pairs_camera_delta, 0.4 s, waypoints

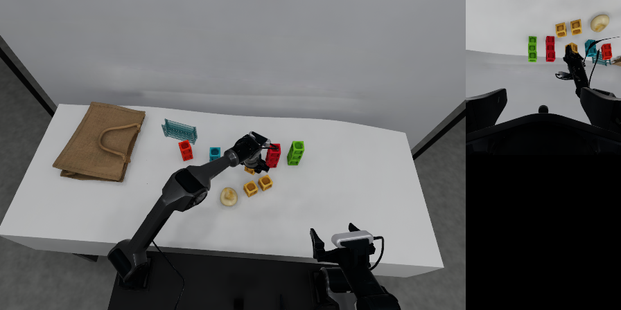R 268 205 764, -13 -50 86, -99 10 -9, 100. L 77 42 1135, 9 29 95, -86 -46 23, 44. Camera 1101, 2 -50 -86

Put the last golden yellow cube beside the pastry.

R: position x=+0 y=+0 z=+0 | L: position x=+41 y=+52 z=-56 rotation rx=+0.2 ry=+10.1 rz=+15.3 grip=-16
